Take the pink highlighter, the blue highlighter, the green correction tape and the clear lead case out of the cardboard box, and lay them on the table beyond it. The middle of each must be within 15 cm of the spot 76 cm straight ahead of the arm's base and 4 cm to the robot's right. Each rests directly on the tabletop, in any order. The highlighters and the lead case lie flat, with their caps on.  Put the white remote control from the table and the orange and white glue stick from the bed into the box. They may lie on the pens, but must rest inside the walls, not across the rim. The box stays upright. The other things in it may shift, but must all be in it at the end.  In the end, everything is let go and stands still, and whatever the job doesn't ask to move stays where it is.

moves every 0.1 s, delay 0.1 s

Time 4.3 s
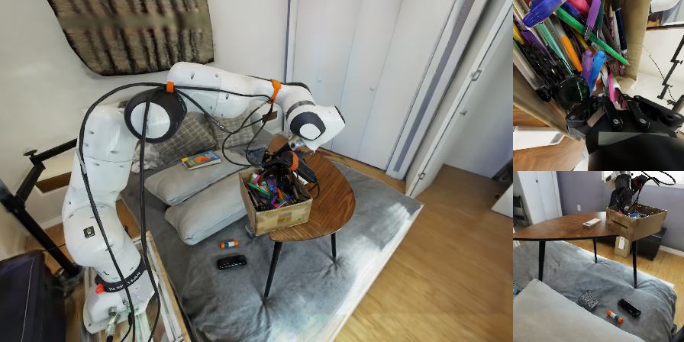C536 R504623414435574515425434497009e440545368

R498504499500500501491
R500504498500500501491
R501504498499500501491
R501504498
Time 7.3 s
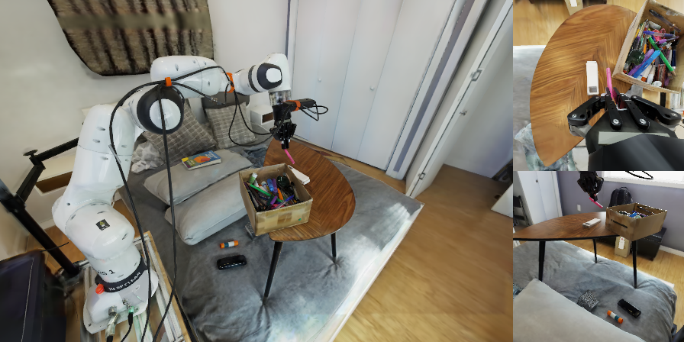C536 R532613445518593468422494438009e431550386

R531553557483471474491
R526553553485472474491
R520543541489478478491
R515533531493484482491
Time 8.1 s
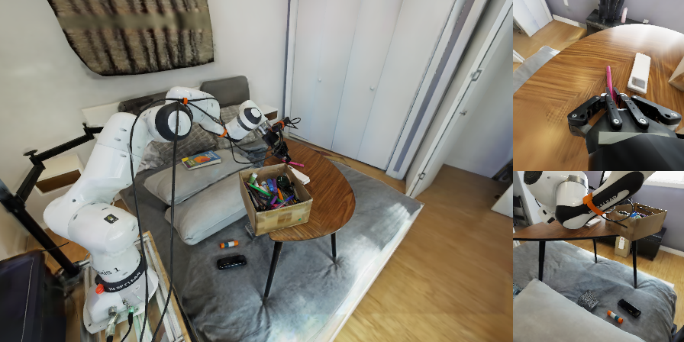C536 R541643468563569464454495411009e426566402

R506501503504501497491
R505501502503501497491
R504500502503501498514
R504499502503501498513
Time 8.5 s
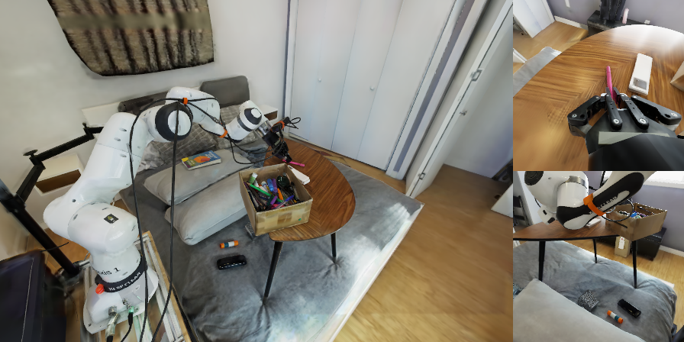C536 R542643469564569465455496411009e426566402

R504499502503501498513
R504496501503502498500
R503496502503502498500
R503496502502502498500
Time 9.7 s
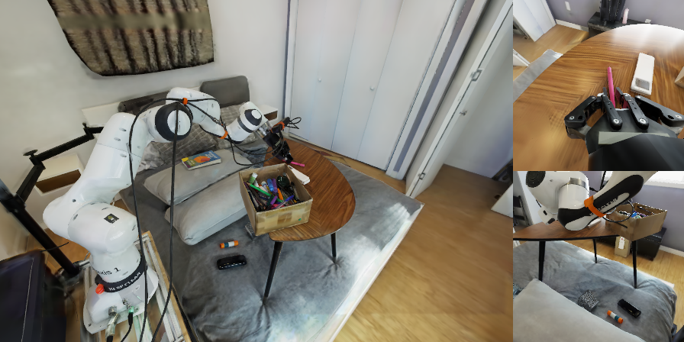C536 R543643469565568466454499411022e426566402

R500498500
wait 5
R497493502
R494487503
R488470502501502502500
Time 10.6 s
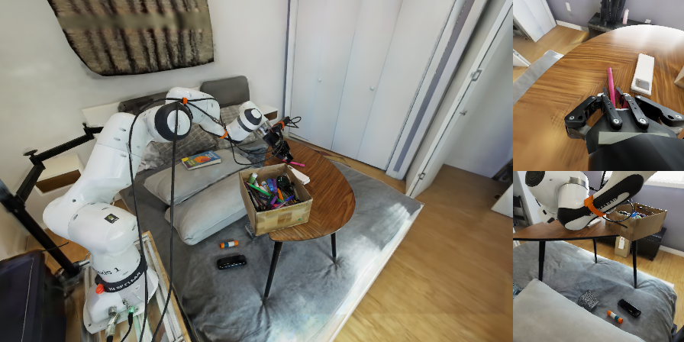C536 R543642469565568466454500411022e426565402

R481456500501503503500
R474447480504510507500
R470443462507515511500
R466448441511521514500
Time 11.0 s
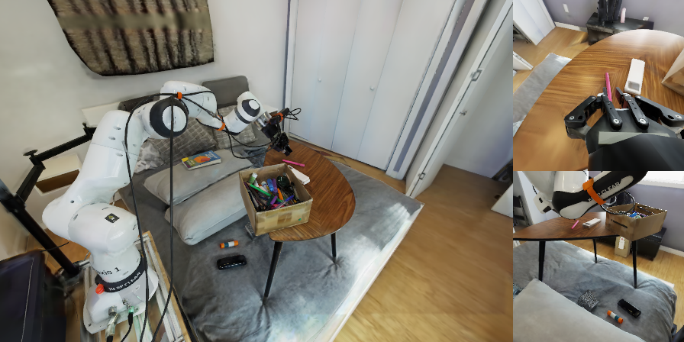C536 R540630469563570466449504414022e424560399

R463455425514524516500
R459464415516526516500
R455471410517527515500
R450478408518527513505
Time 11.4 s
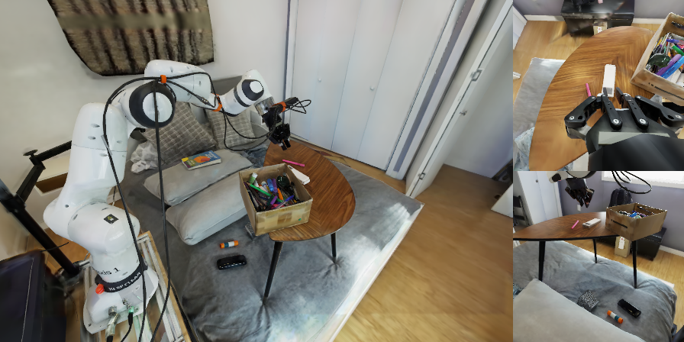C536 R532614448542584465427508432022e421544384

R446483408519527511505
R445492407520527507505
R444499407521527504500
R450511415520525500500
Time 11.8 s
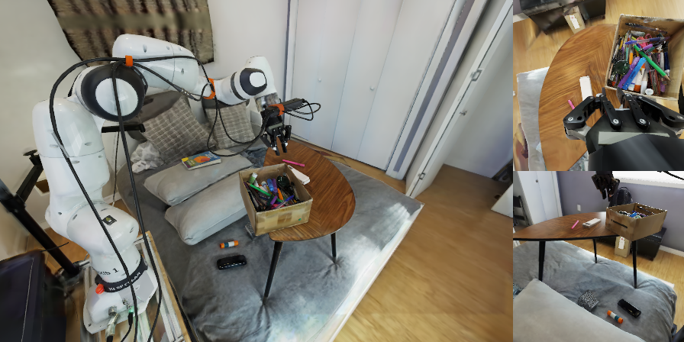C536 R524608425528591470412512454027e415532366

R455519423520523497500
R465521442515517496500
R473519458510512495500
R482512476505506496500
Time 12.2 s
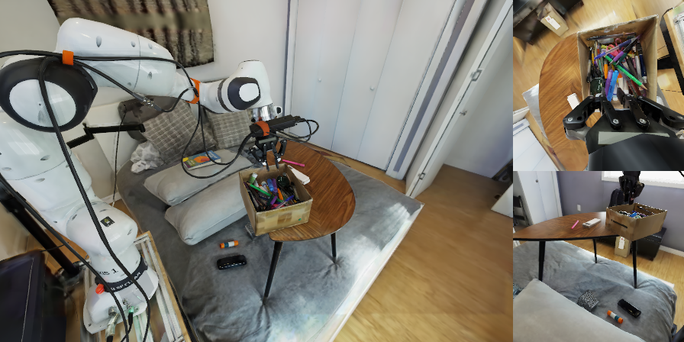C536 R514611404522596481404518479028e406525345

R490507488502502496500
R496503494500500497500
R500501495499500497500
R502500495498500497500
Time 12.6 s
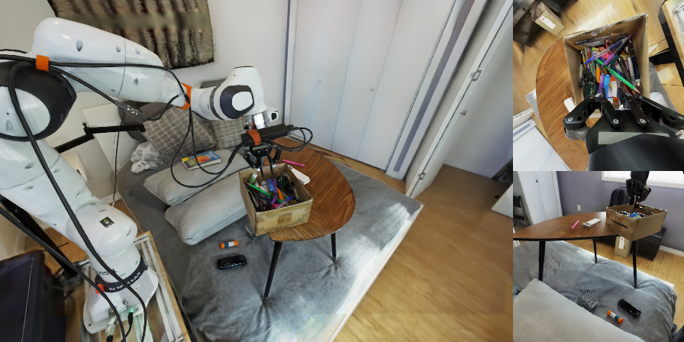C536 R510614401522596485403519484028e403524338

R502499496498499497500
R502499496499499497500
R500499498
R500499498
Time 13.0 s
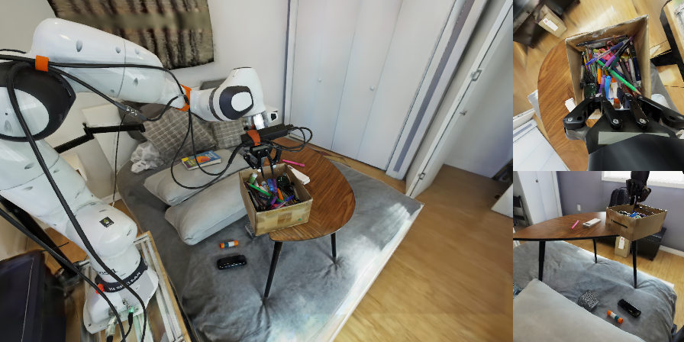C536 R510614400524596484404522483028e403524337

hold
hold
hold
hold
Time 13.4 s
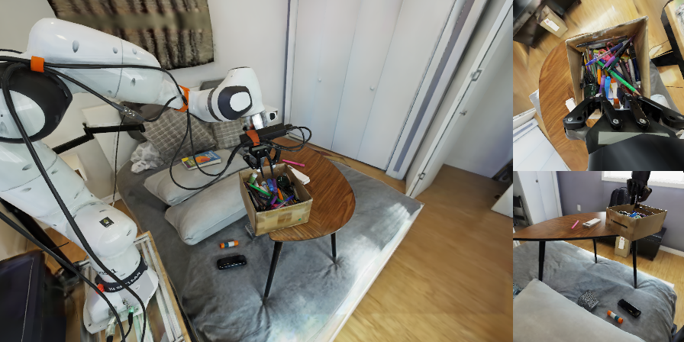C536 R510613400525596484404522483028e402524336

hold
hold
R502508497
R504515493
R508528490
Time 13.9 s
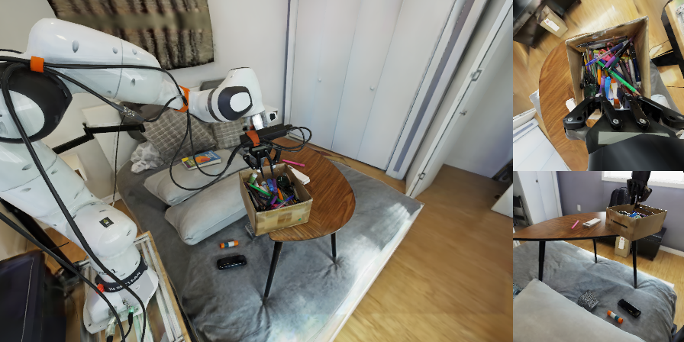C536 R510614399525596484404523483028e403524337

R511538489
R511537491
R511532493
R509520496
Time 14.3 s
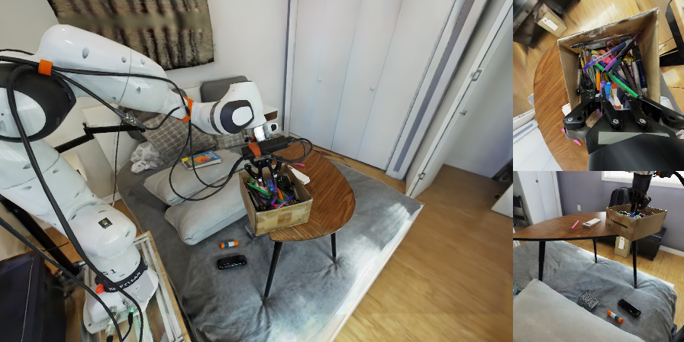C536 R512623396525596485404523484028e403524338

R507510498
R506503499
R505501499
R505500499
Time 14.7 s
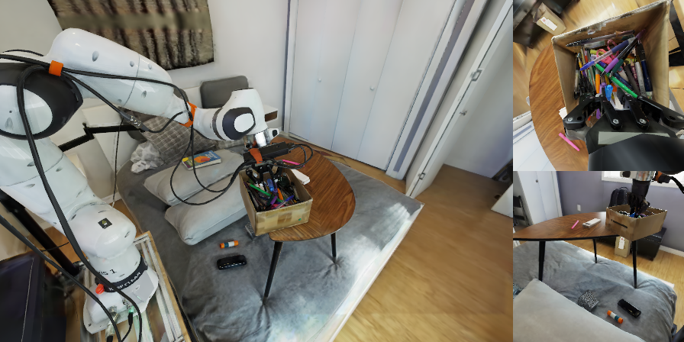C536 R513626396525596484404522484028e405524339

R505500499
R505500499499499500472
R504499500499499500472
R503499501499499500475
R501499502499499501484
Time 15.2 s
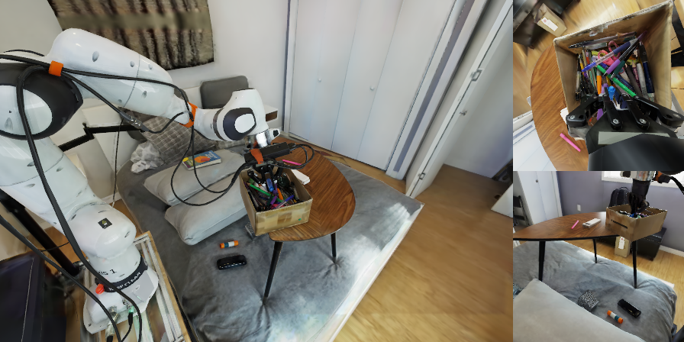C536 R514626395525595484404523484016e405524340

R500499502499499501484
R500499502499500501484
hold
R498499501
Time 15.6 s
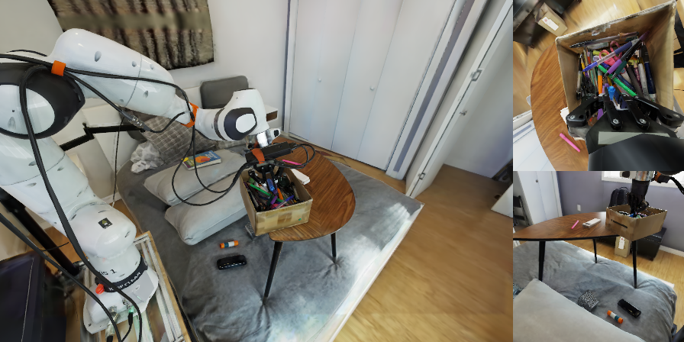C536 R514626396526595484404523483016e405524340

R498499501
R498499501
R498500501
R498500500
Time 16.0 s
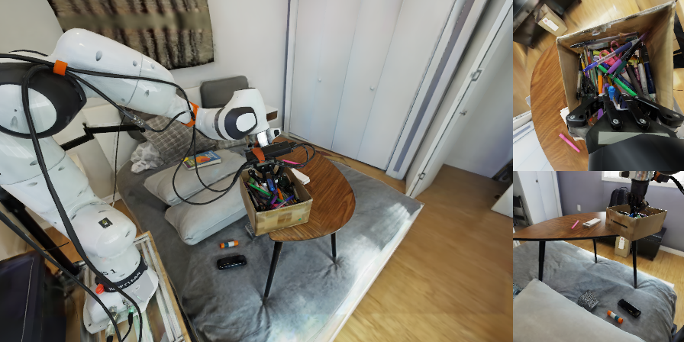C536 R514626396525595483404522483016e406524341

R498500500
R498500500
R498500500
R498493499
R498486497
R499468493
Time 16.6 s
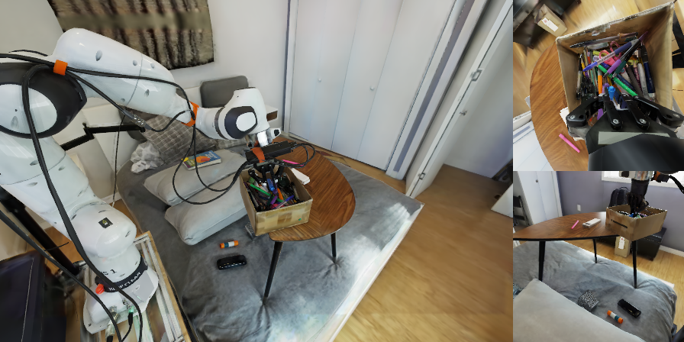C536 R514626396525595483404522483016e405524340

R499453490
R498451490
R497456491
R496472494
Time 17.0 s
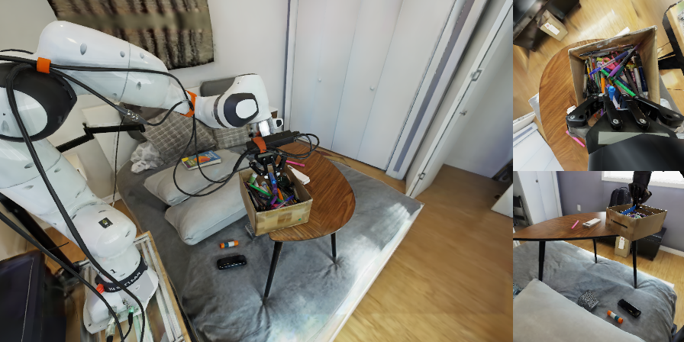C536 R515615393525595482404522484016e404524338

R496486496
R496495498
R497499499
R497499499
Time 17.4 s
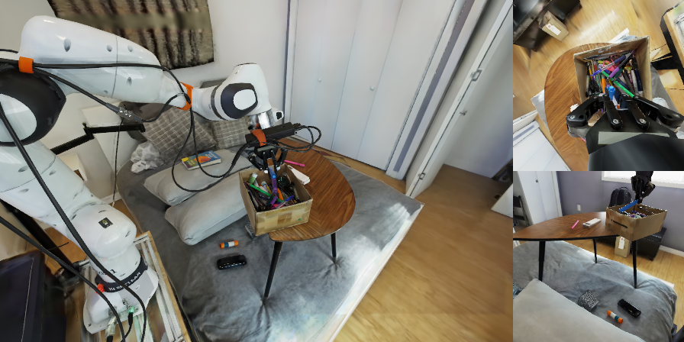C536 R515610393525595483404522484016e402524335

R498499498
R499499497
R499500497
R499500498
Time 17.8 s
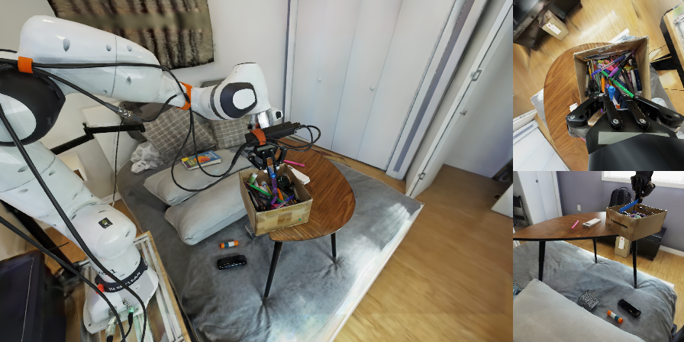C536 R514609393525595483404522483016e402524335

R499501499
R499502500
R499502500
hold
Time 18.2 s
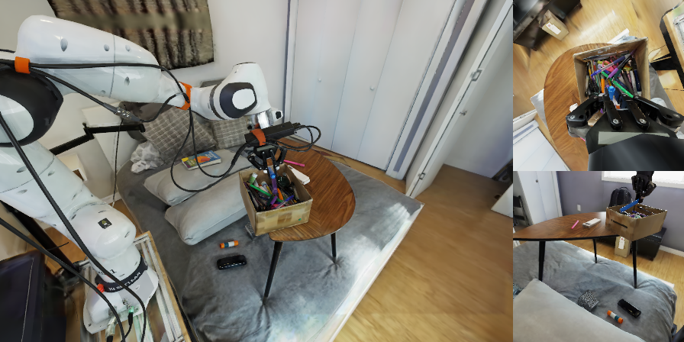C536 R514609392525595483404522483016e402524334

hold
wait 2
R507494500502503500490
R512489500503506501490
R531477501507515503490
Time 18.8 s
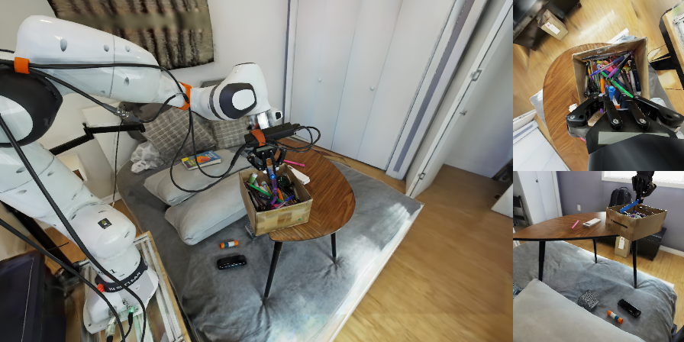C536 R514609392524596484403521485016e402524335

R548466502510523506490
R568473511512533506490
R583485522512539506490
R587514536511544504490
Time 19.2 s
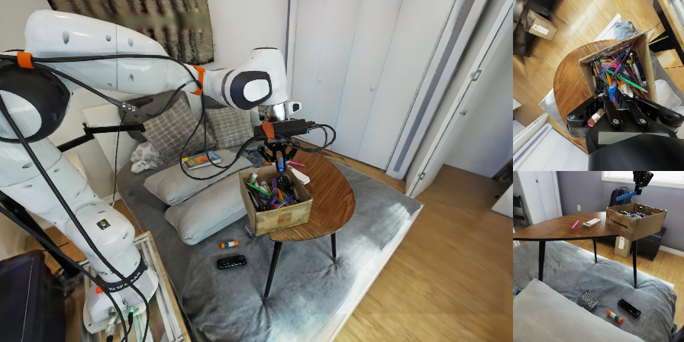C536 R523601392516599495402516509016e407525340

R588539547510547503490
R579563550509548501490
R574575549509548499490
R562581540509548496490
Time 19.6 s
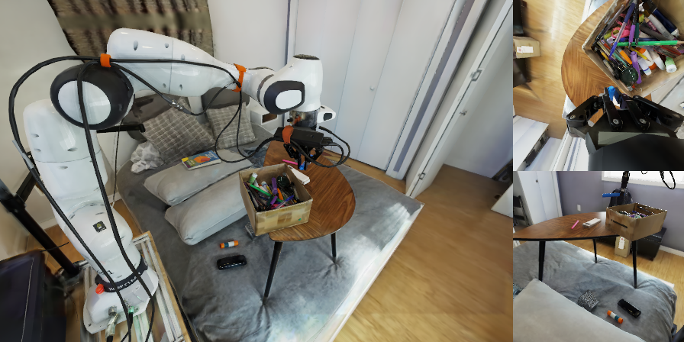C536 R543610404511599506416506553016e423532359

R551581531510547494490
R536570519509539493490
R523559509508532493490
R512543504505520495490
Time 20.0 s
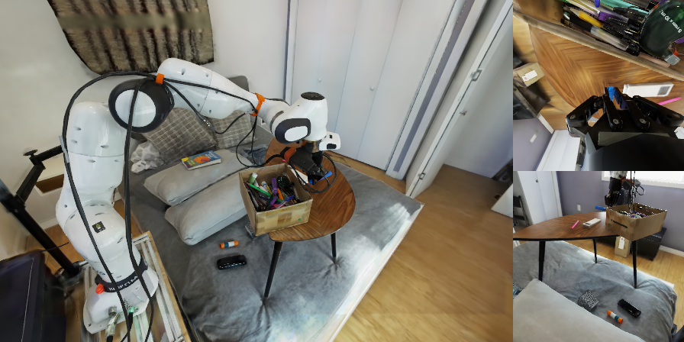C536 R557633412518598510446502584016e433541371

R505530502503512497490
R502517503501506498490
R502510504501503498490
R502506505
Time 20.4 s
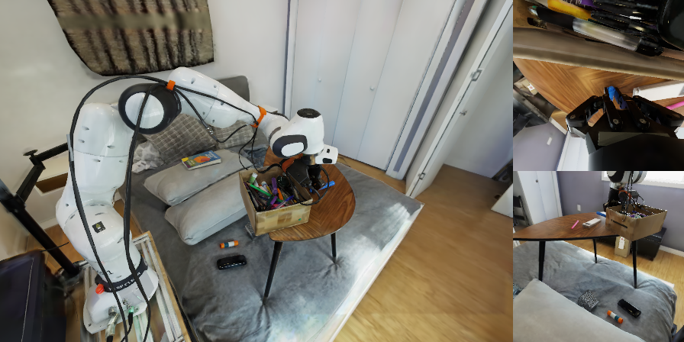C536 R558642412522597511457499590016e434543374

R502505505
R502503504499502499514
R502502504499502499513
R502502504499501499513
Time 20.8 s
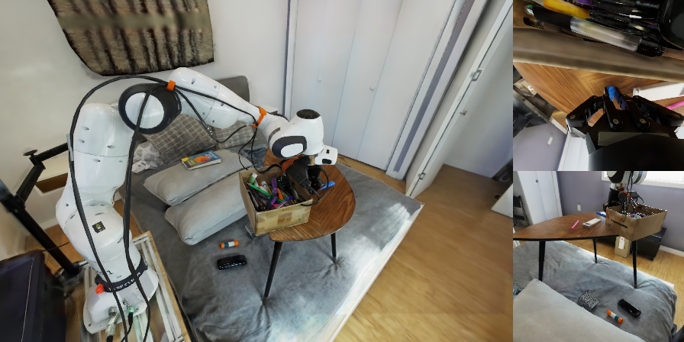C536 R558643412522597512457499590023e434543374

R502502504499501499506
R502502504
R502502504
R502502504
R502502503
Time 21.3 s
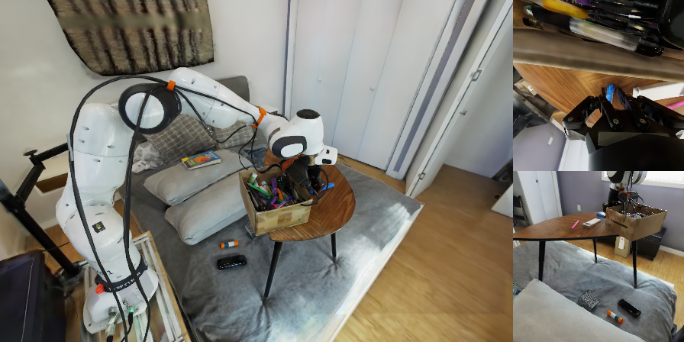C536 R558643412522597512458499591029e434543374

R502502503
R502502501
R502502500
R502502499
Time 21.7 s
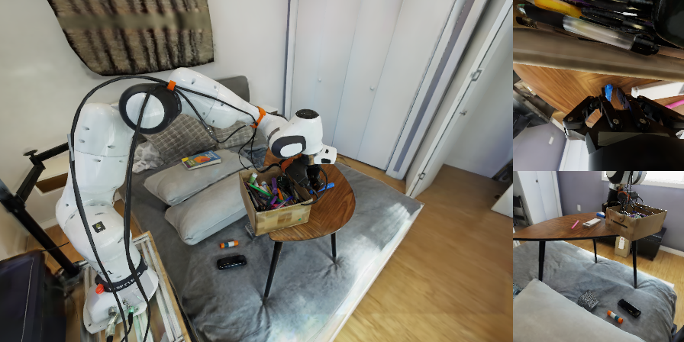C536 R558643413523597512458499591029e434544374

R502501498
R502500498
R502499498
R502498499
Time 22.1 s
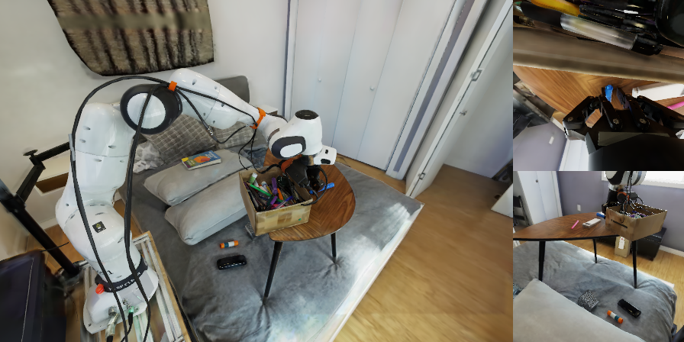C536 R558644413523597511458500591029e435544374

R501499499
hold
hold
hold
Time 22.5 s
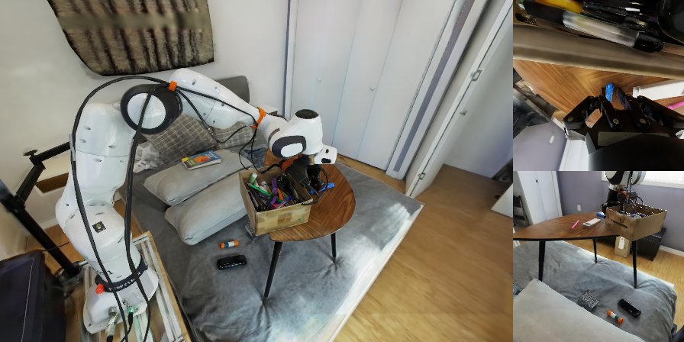C536 R559643413524597511458500591029e435544374

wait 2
R498493500
R498487499
R494471496500501502500
R489457494499503504500
R477438491499505507508
R467424489499506509508
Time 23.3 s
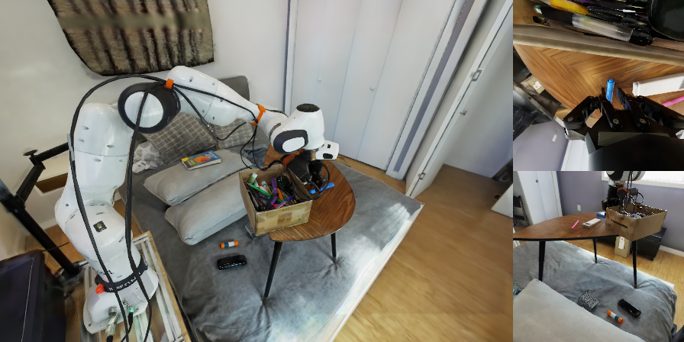C536 R559635411523597507461503592031e432542373

R452420488499505510521
R442421488500504511515
R433441491502503511523
R428459493503502511514
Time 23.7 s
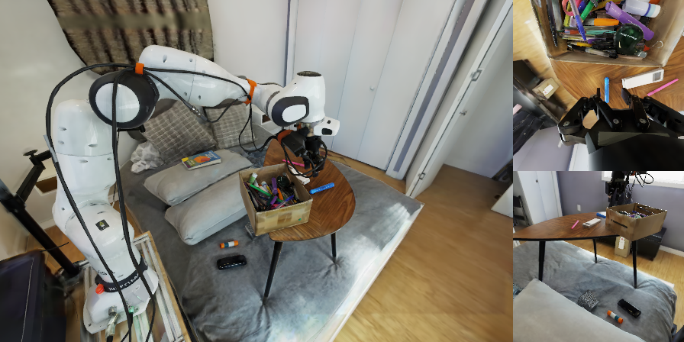C536 R548612408515599504466502594052e425535366

R430491493504502513514
R432516493504502515507
R445527494504502514500
R457528495504501512500
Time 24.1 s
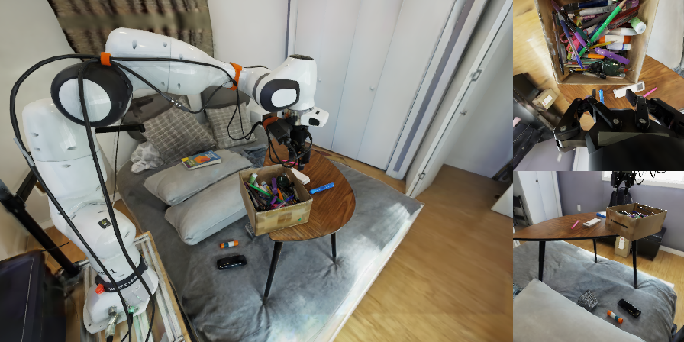C536 R534609406506600505469497595066e419530359

R470517500504500508500
R477508504504500506500
R481500506505499504500
R483498507505499503500
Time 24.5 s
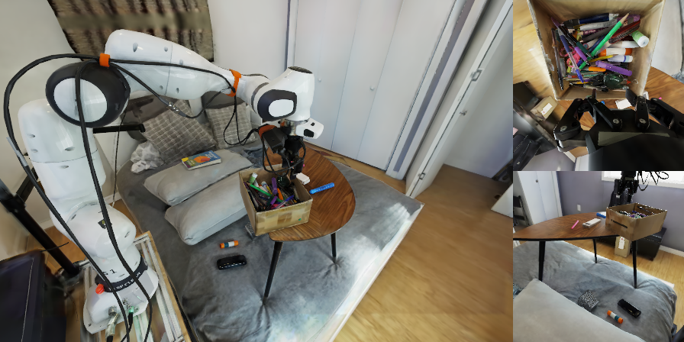C536 R529615404500600504471497596066e419530358

R483497507505499503500
R484498507505499503500
R486498506505499503500
R490498503504500502500
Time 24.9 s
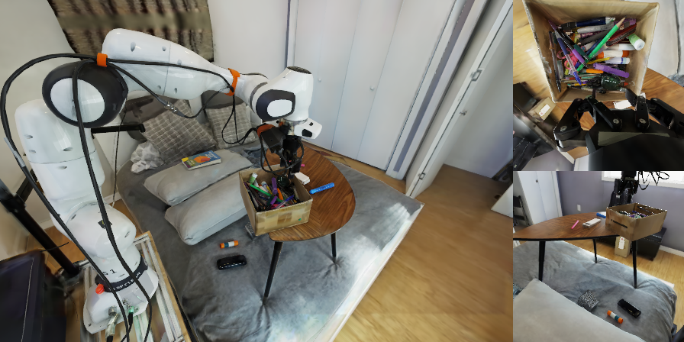C536 R526615406499600506470493595066e418529356

R495499501
hold
hold
R503502500
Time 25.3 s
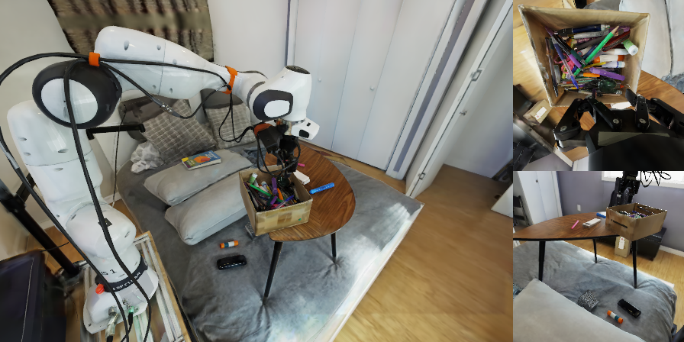C536 R524614406497600509471491595066e416528354

R503502500
R504501499
R504501499
R504501499
R504501500
R503501501
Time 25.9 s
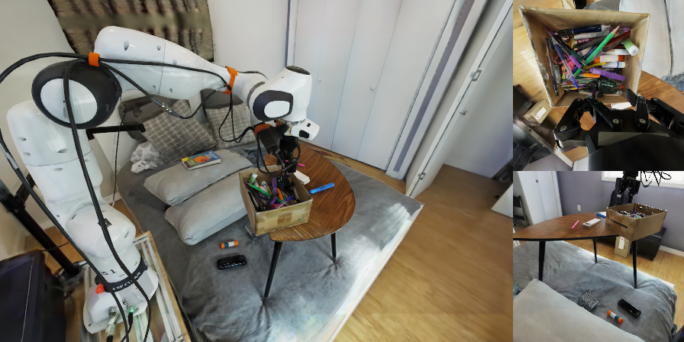C536 R524614406497600509471491595066e417528354

R503501501
R503501501
R503500501
R503500501
R503499501
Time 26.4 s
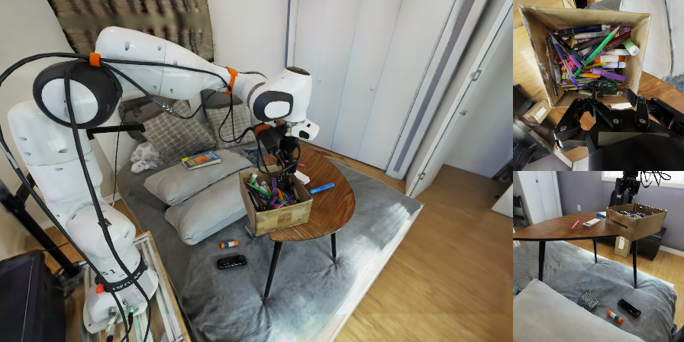C536 R524615406497600509470491595066e417528355

R503499501
R503499501
hold
hold
hold
